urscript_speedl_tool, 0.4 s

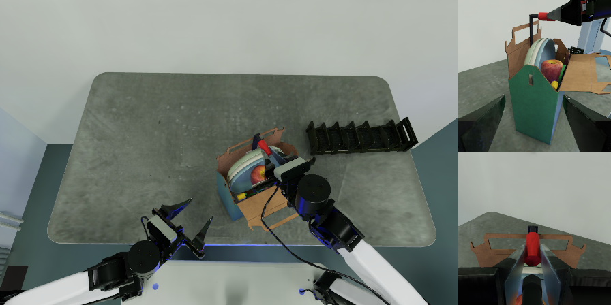R 108 606 299, -42 24 88, 90 -1 44, 18. L -66 680 165, 63 21 74, 76 0 -65, 69. Camera 959, 1 90 44, 100 -2 0

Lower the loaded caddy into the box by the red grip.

speedl(in_tool([-0.106, 0.001, 0.023, 0.00, 0.00, 0.00]), a=5) # right
rq_move(255) # right
speedl(in_tool([0.000, 0.000, 0.000, 0.00, 0.00, 0.00]), a=5) # left
rq_move(50) # left
